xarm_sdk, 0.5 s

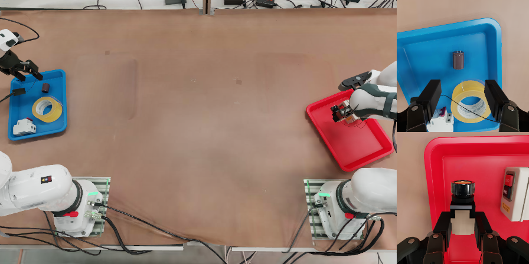R 318 -554 110, -1 3 -100, 38 -93 -3, 30. L 502 776 128, 0 -2 -100, 5 -100 2, 64. Camera -51 21 1033, 31 2 -95, 0 -100 -2
right.set_servo_cartesian([318.4, -554.2, 110.1, -178.3, 0.1, 22.0])
right.set_gripper_position(307)
left.set_servo_cartesian([501.9, 775.5, 127.7, 178.7, 0.1, 2.7])
left.set_gripper_position(655)

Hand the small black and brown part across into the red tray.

right.set_servo_cartesian([324.8, -560.4, 111.8, -180.2, -0.4, 23.1])
right.set_gripper_position(0)
left.set_servo_cartesian([510.7, 785.1, 122.2, 180.1, 0.0, 1.7])
left.set_gripper_position(649)
